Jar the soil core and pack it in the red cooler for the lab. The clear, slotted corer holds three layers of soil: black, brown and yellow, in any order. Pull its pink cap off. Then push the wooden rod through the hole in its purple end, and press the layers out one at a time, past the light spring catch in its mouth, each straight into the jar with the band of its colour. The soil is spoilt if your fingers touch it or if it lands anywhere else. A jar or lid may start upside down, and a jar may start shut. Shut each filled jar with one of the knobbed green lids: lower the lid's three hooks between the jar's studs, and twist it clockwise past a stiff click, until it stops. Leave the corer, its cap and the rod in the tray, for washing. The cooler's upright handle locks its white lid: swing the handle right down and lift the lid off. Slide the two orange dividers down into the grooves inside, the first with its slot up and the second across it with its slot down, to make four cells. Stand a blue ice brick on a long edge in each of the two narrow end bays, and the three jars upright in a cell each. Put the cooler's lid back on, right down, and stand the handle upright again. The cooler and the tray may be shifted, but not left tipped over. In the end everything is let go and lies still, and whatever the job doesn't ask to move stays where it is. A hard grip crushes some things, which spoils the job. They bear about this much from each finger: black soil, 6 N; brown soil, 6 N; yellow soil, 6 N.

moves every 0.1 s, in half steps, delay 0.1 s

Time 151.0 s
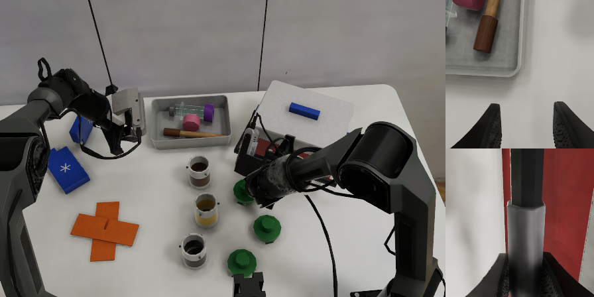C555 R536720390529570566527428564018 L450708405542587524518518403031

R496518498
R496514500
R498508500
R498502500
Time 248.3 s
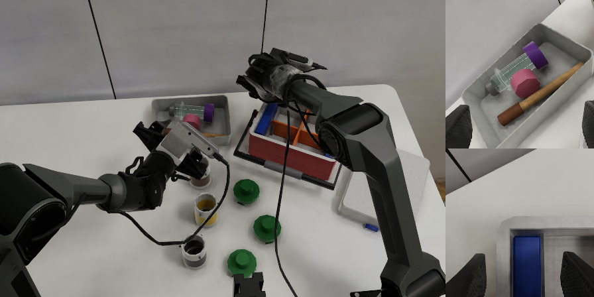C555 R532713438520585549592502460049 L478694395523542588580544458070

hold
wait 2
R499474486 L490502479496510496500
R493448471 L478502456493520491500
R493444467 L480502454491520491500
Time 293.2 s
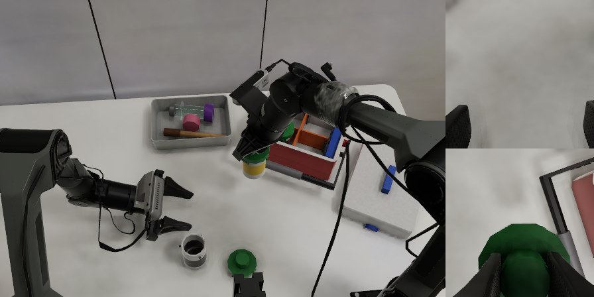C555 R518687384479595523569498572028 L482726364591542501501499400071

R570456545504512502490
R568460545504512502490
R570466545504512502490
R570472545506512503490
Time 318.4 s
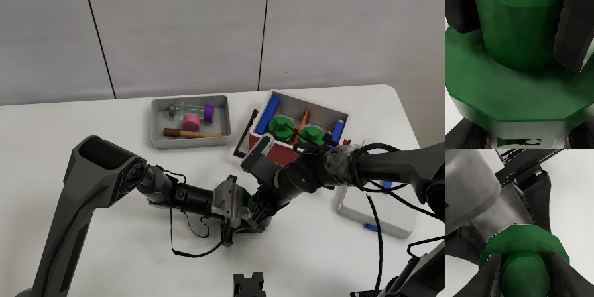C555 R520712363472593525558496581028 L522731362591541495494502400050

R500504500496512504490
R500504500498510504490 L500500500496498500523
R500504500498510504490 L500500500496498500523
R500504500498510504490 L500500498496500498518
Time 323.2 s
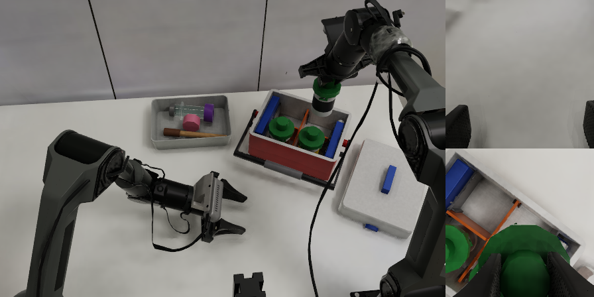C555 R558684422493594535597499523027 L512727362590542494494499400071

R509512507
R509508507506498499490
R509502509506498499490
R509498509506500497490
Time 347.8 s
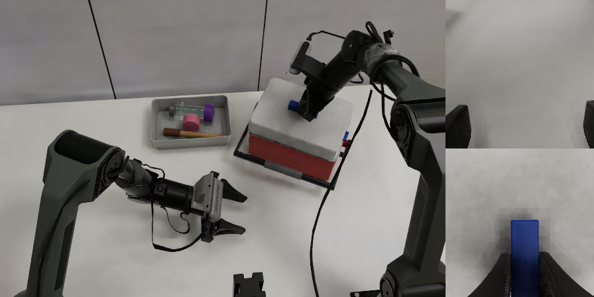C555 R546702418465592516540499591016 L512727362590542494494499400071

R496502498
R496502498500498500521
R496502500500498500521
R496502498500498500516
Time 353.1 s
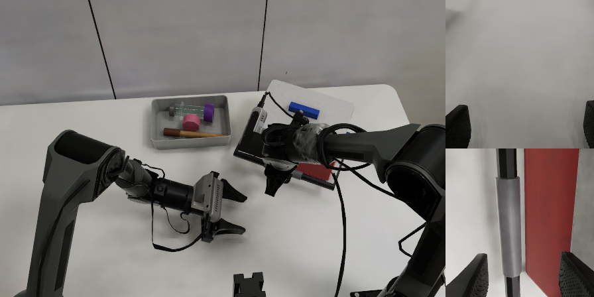C555 R534709385517588545536452580044 L512727362590542494494499400071

R500526498503500490500
R500524500503498492500
R500518500501498494500
R500512502
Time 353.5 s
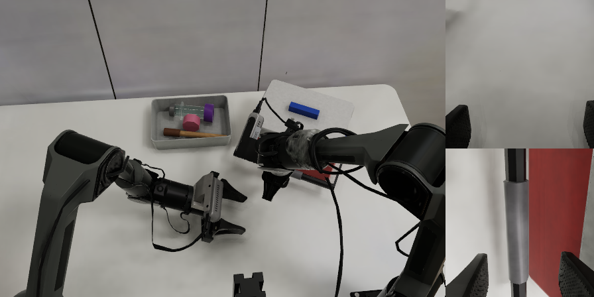C555 R533711385519586546536450579044 L512727362590542494494499400071

R500510502
R500510502
R500510502
R500508502
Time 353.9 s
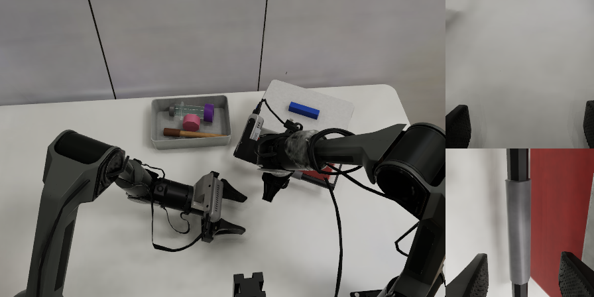C555 R534712384520587546535450579044 L512727362590542494494499400071

R498504502
hold
hold
hold
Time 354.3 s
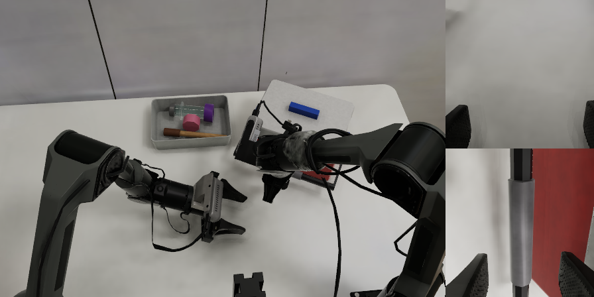C555 R534713385520586546534450579044 L512727362590542494494499400071

hold
R501516510
R502528516
R502534520
R504528516
R507522515
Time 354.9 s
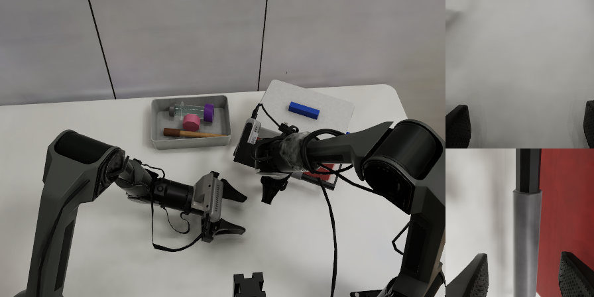C555 R533717386520586546533450580044 L512727362590542494494499400071

R507518513
R509518513
R509518513
R509516511
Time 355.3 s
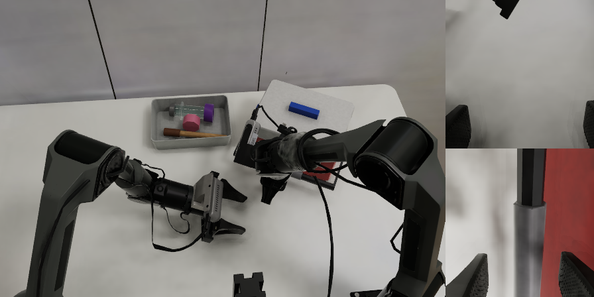C555 R533720388519586547533450580044 L512727362590542494494499400071

R509516511
R509514509
R509510507
R508504505
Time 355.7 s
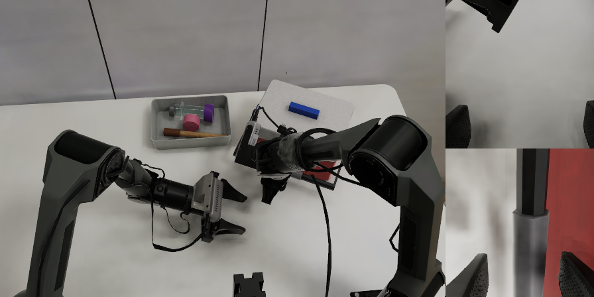C555 R534723390519586547533450580044 L512727362590542494494499400071

R508502503
R508502501
R506502501
R506502501
R506502501
R504502500
hold
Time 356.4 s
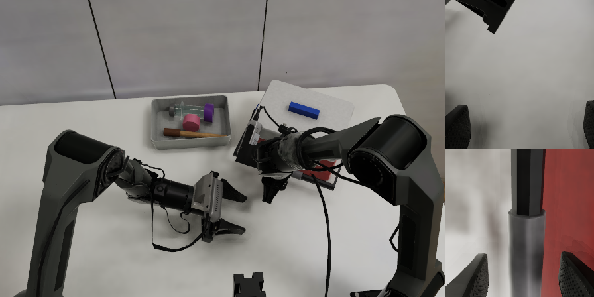C555 R534723390519586547534450580044 L512727362590542494494499400071

hold
hold
R500500498500498500460
R500500498500498500460
R500498500502500500472
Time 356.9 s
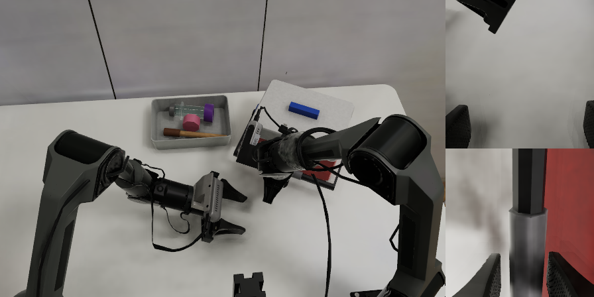C555 R535723390519586546533450580019 L512727362590542494494499400071

R500498500502500500482
R500498500500500500482
R500498500500500500482
R500472498504498498490
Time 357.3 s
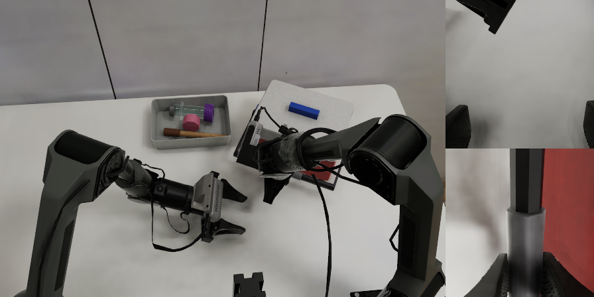C555 R535723390519586547533449580019 L512727362590542494494499400071

R500448498508498497490
R506426505511500495490
R509414511513500495490
R514412521513502495490
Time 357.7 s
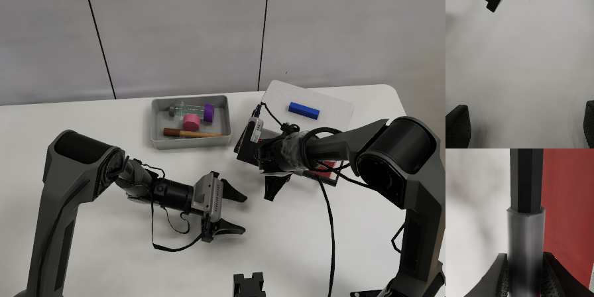C555 R535716390520584550532446578019 L512727362590542494494499400071

R517410530513502493490
R519412538513502493490
R522414546513502493490
R527420555515502493490
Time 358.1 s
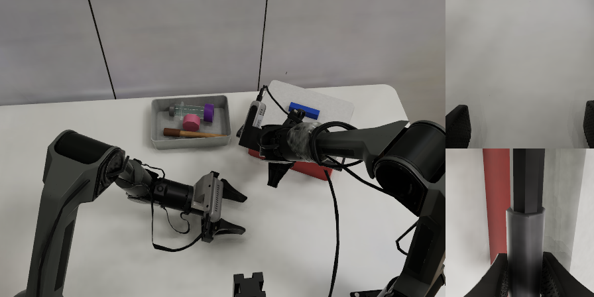C555 R537705394523581554531441575019 L512727362590542494494499400071

R528424561515500493490
R532432569515500493490
R535438576515500493490
R535450574515500493490
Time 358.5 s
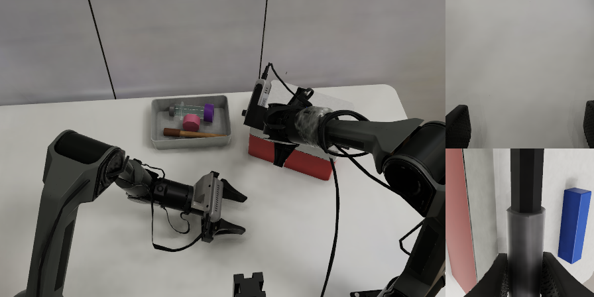C555 R540696402524577558530437571019 L512727362590542494494499400071

R532464565513500493490
R527474555509500495490
R521484538506500497490
R517488532
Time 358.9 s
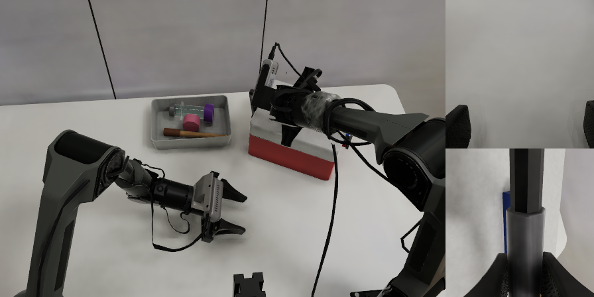C555 R544691411526573563528432568019 L512727362590542494494499400071

R517492532504502496490
R517492532504502496490
R515494530
R514494525504500496490
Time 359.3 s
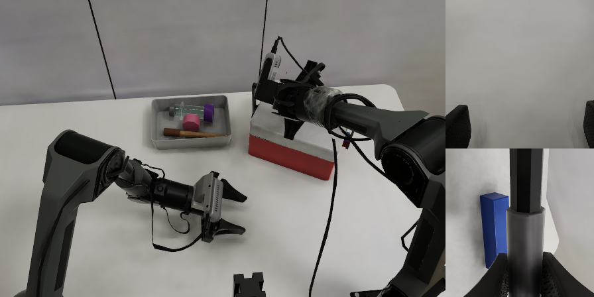C555 R545690414527572564528430566019 L512727362590542494494499400071

R512496525
R514496523
R512496521
R511496515
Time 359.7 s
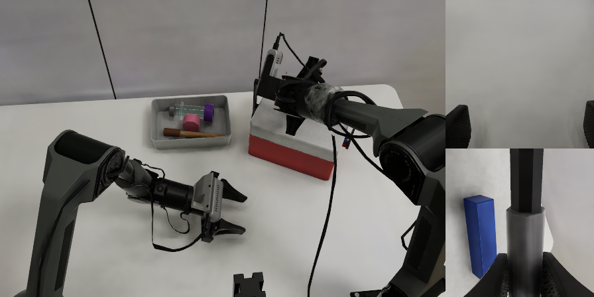C555 R547690417527571565527429565019 L512727362590542494494499400071

R509498511
R507498509
R507498509
R507498509
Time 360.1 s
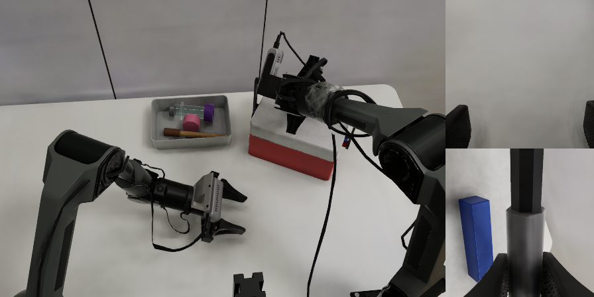C555 R547689418527571565527429565019 L512727362590542494494499400071

R505498507
R504498504
hold
hold
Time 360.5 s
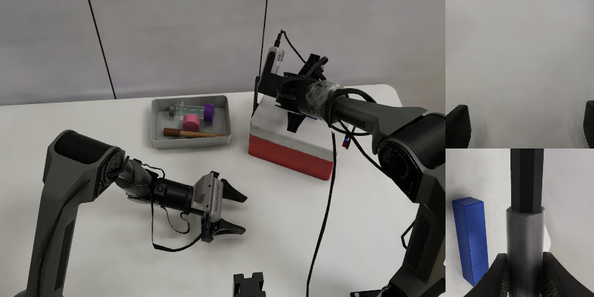C555 R547689419527571566527429565019 L512727362590542494494499400071

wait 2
R500498500502500500526
R500498500502500500526
R500500500502500500520
R496502498
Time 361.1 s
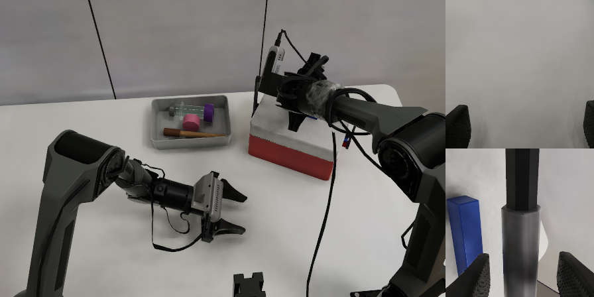C555 R548689419528570566526428565043 L512727362590542494494499400071

R496502496
R496502496
R496502496
R489476473
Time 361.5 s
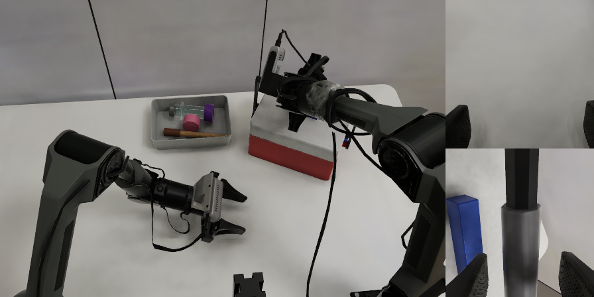C555 R548689419528570566527428564044 L512727362590542494494499400071

R481448448
R491420425
R504406410
R512436435
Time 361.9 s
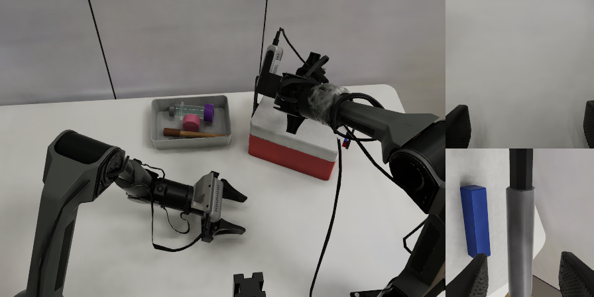C555 R546681412527569567527428564044 L512727362590542494494499400071

R509470465
R503492484
R503500490
R503498492
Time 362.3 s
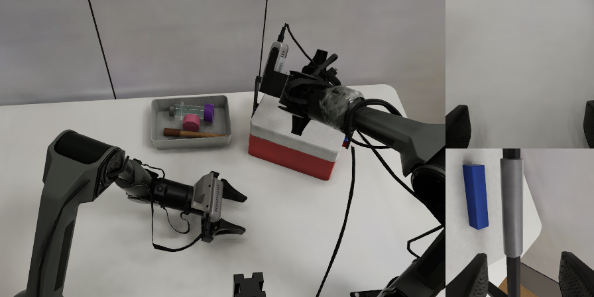C555 R547675406527569567527428564044 L512727362590542494494499400071

R503498494
R502496496
R502496498
hold
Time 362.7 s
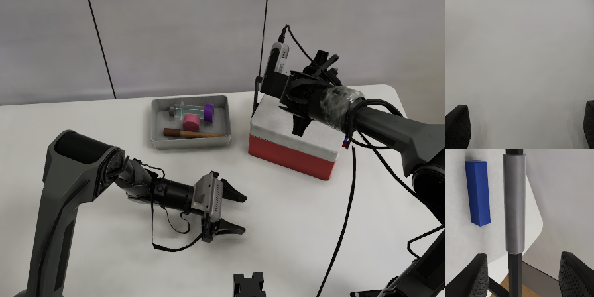C555 R547675406528570566527428564044 L512727362590542494494499400071

hold
hold
hold
hold
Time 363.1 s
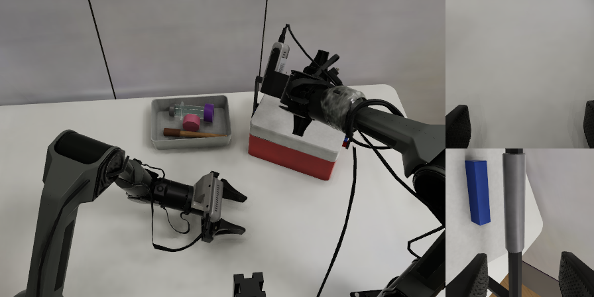C555 R547675406528570566527428564044 L512727362590542494494499400071

hold
hold
hold
hold
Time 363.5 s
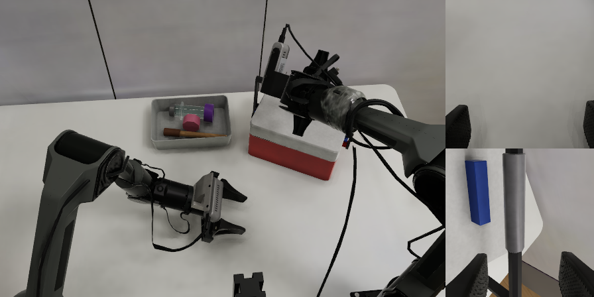C555 R547675406528570566527428564044 L512727362590542494494499400071

hold
hold
hold
hold
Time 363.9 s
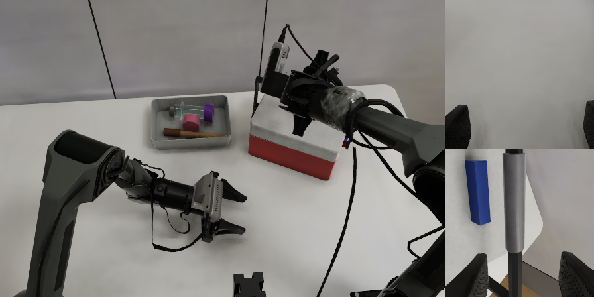C555 R547675406528570566527428564044 L512727362590542494494499400071

done
